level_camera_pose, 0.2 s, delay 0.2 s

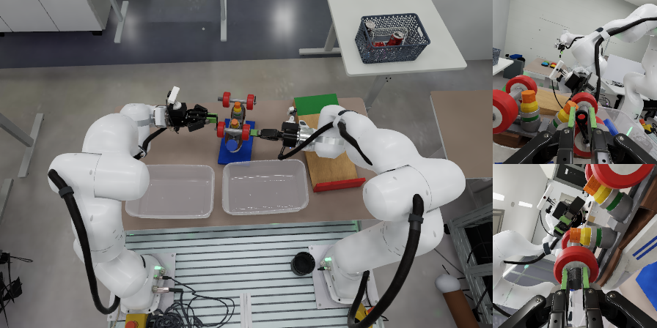R 34 975 596, -99 -2 13, 3 92 38, 17. L -115 935 635, 99 -12 -10, -13 -25 -96, 17. Camera 1179, 1 90 43, 100 -1 0
R509744399401498513503592538017 L471734409599488490487475404017

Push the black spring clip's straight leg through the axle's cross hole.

R508744399401498512503592538000 L471735408599489487485475404000
